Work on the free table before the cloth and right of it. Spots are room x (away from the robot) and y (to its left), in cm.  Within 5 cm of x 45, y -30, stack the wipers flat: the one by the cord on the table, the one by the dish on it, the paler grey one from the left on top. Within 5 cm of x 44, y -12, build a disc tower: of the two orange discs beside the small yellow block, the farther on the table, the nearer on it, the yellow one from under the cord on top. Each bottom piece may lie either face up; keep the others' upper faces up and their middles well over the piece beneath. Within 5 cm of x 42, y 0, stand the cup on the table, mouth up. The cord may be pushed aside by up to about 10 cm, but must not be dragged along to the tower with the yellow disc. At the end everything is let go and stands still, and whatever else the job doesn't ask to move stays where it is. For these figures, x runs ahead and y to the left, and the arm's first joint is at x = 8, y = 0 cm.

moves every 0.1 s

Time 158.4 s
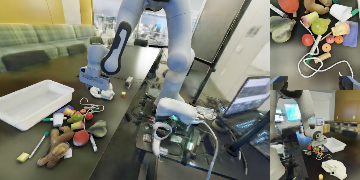C532 R447609397493599489405497532070e522473416

R453523469497471500500
R453523468497471500500
R453523467497471500500
R453523466497471501500
R453523466497471501500
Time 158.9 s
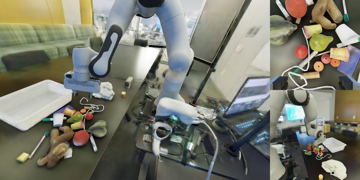C532 R434613385497599487400497497070e513481416

R453523466497471501500
R453523466497471500500
R453523466497472500500
R453523467497472500500
R463522476497480500500
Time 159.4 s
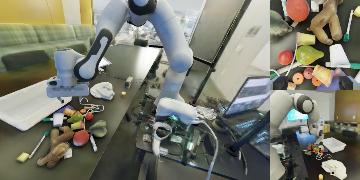C532 R421616373501599487407496464070e504491415

R466521479497482500500
R469521482497483500500
R471519483497483500500
R474518485497486500500
R477517487497488500500
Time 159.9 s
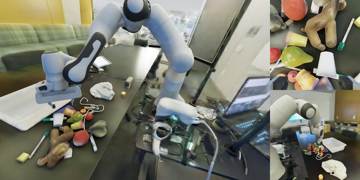C532 R414618366503599488415496448070e499498412

R479517489497489500500
R481516491497490500500
R483516491497491500500
R484515492497492499500
R484515492497492499500
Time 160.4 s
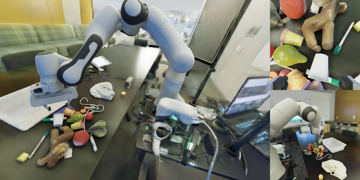C532 R410619363504599488420496440070e497502411

R484515492497492499500
R486515494497494500500
R489515496497495500500
R491515498497496500500
R492514499498497499500
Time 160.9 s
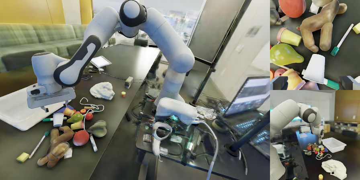C532 R409619361504599488422496437070e496505410

R492513499498497499500
R492513499498498499500
R493512499497498500500
R495510499
R498506499
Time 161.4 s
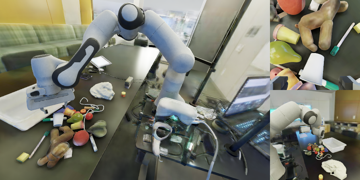C532 R407623361505599486424495435070e494508410

hold
R500497500
R501496501
R501496501
R502497502
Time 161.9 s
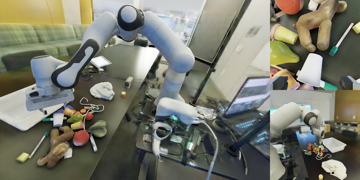C532 R406623361505599485424494435070e494509411

R502498502
R503498502
R503498501
R503498501
R503498501
R502509500
R501519498
R499528498
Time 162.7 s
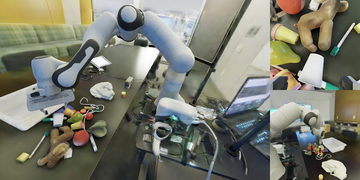C532 R407624361506599486424495435070e494510411

R497534497
R495531496
R494530495
R491527495
R490524495
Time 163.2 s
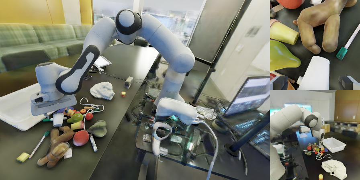C532 R409632361506599485424495435070e492514411

R490523496
R490521496
R491521497
R491519497
R492519497
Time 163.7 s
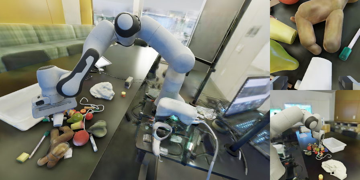C532 R409636361506599485424495435070e492516410

R493519497
R494518497
R493515497
R492513497
R492511497
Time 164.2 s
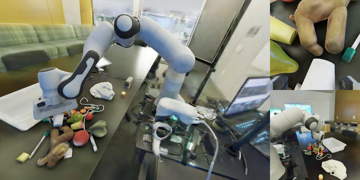C532 R409638361506599485424495435070e491518410

R491510497
R491510498
R492510498
R495508498
R497505498
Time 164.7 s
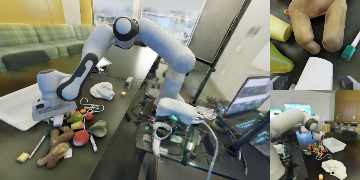C532 R407641360505599486424494435070e490520408

hold
R500498501
R500497501
R501497501
R502497501
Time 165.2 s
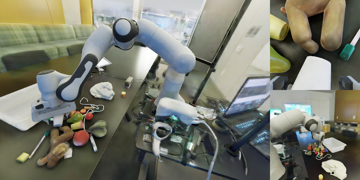C532 R407641360505599485424494435070e490521408

R502497501
R502497501
R502497501
R502497501
R502497501
R502497501500500499495
R502497501500500499495
R503498501500500499495
R503498501500500499495
R503499500500500499495
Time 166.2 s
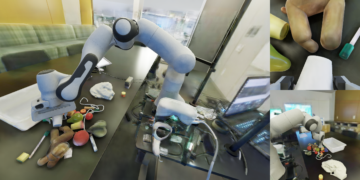C532 R406641360504599486424494435055e490521408

R503499500500500499495
R503499499500500499495
R502499499500500500495
R501500499500500500495
R500500500500501500495
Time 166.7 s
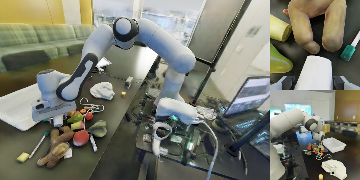C532 R407640360505599486424495435051e490520408

R500500500500501500495
R500494500500500500508
R500487500
R501481500
R503476500
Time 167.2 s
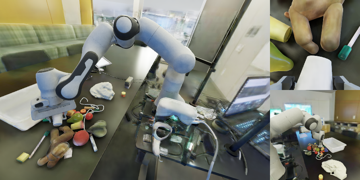C532 R407637360505599486424494435051e491518408

R505469502
R508462503
R509460504
R510459504
R508471503
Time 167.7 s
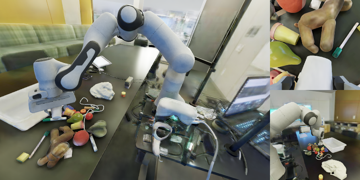C532 R408624361504599487425494435051e494509411

R507484501
R505495499
R503501498
R501502497
R499501498
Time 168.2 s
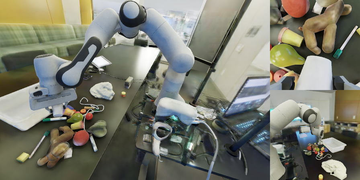C532 R410621361505599487424495435051e496505411

R498501498
R498501499
R497501499
R497501500
R497501500
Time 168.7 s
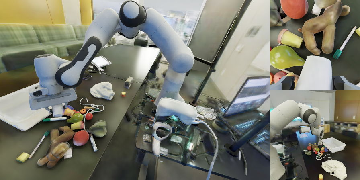C532 R410621361506599486423495436051e496505411

R497501500
R497501500
R506498507503500502500
R516495513507501503500
R527492521512502505500
R538488526516502506500
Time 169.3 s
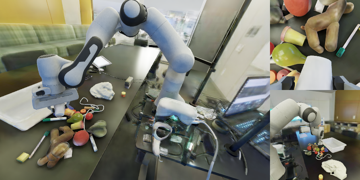C532 R412622364504599489423496436051e497502411

R545484529519503507500
R548483530519503507500
R550484531519504508500
R550486531519504508500
R550489530519504508500
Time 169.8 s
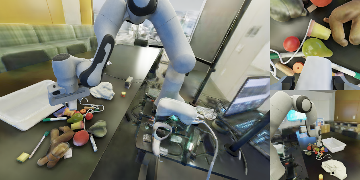C532 R426619375496599510421504438051e504488405

R549491529518503508500
R548493528517503508500
R548495528517503508500
R547496528516503507500
R547496527516503508500
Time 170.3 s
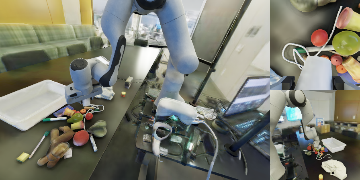C532 R442620386490594531419511443051e510480398

R546496527516503508500
R545496527516503508500
R545496528516503508500
R544495528517503508500
R544495528516502508500
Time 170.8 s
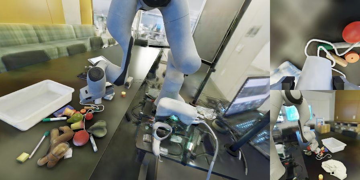C532 R457621396486586549416516448051e514477393

R543495528516502508500
R543496527515502508500
R542497528515501508500
R541499527515501509500
R540500527515501509500
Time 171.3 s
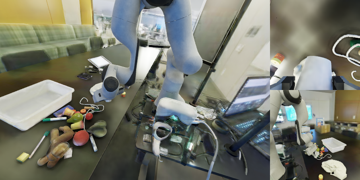C532 R472623407483574565413520455051e515476390

R538503526517501510500
R537508525518501510500
R535515524517500510500
R532523522516500510500
R522521516511499508500
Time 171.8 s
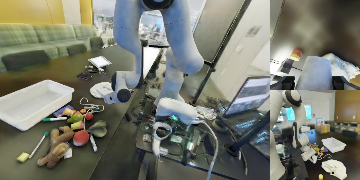C532 R486625417481558579410522463051e512479386

R516525513509498507500
R510525510508498506500
R506524509507497506500
R500526505505497506500
R497525502503497505500
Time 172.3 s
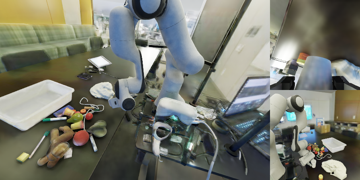C532 R492631420481550585409523466051e506487382

R494524500501497505500
R493521500500496504500
R493518500500496504500
R494517500500496504500
R494517500500497505500
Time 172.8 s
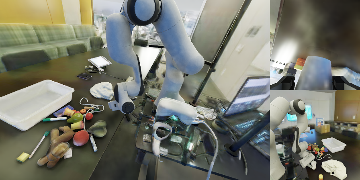C532 R492636420481550585409524466051e502492381

R495517500500497505500
R495514500500496505500
R495512500500496504500
R495509499500496504500
R494507499500496504500
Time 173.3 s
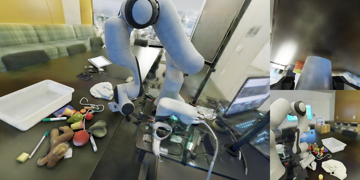C532 R492639420481550585409523466051e501495381

R494506499500496505500
R494506499500496504500
R496506499500497504500
R498505500
R499503500
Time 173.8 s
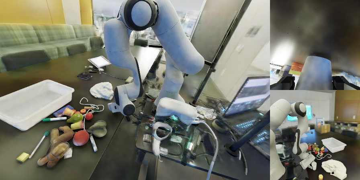C532 R491640420477549584409520463051e500496380

hold
hold
hold
hold
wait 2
R500499500500501500527
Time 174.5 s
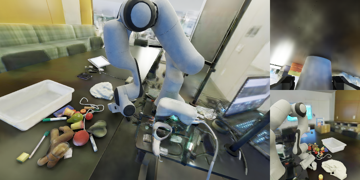C532 R491641420476548584409520463056e500497379

R500499500500501500527
R500499500500501500517
hold
hold
hold
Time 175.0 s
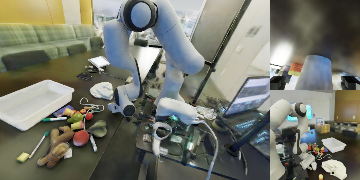C532 R490641420476548584409519463076e500497379

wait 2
R503491492
R505483484
R508473475
R510463468
R510454468500501499500
R510449470499502499500
